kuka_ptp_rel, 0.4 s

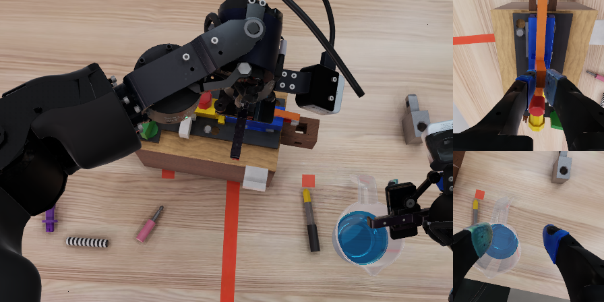R joints -12 60 -7 120 52 -17 -59, 259 -221 180, 48 8 -87, 22 -97 4, 49. L joints -76 -5 83 63 -64 -40 79, 344 -17 198, 8 -7 -99, -99 12 -9, 8. Camera 128 1 819, 24 1 -97, 6 -100 0

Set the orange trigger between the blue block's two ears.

R: GRIP(50.2)
L: PTP_REL {A1 0.13, A2 0.11, A3 0.00, A4 -0.37, A5 0.28, A6 -0.23, A7 -0.25}
L: GRIP(0.0)
